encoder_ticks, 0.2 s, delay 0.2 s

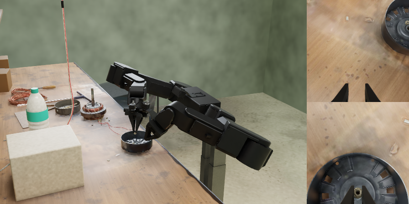R joints -111 7 86 -104 -112 -37 62, 475 136 98, 22 43 -88, 88 -48 -1, 8. L joints 120 -80 -92 109 112 -17 -75, 473 306 142, 41 -49 -77, -77 -64 -1, 18. Torso joints 80. Base. Camera 886 1508 750, -32 -88 -34, -94 34 0
785,2127,3023,862,775,1627,2758,8,3411,1142,1001,3287,3321,1857,1194,18,80,0,0,2048

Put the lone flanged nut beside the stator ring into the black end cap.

788,2125,3028,862,778,1626,2757,0,3411,1142,1001,3287,3321,1857,1194,18,80,0,0,2048
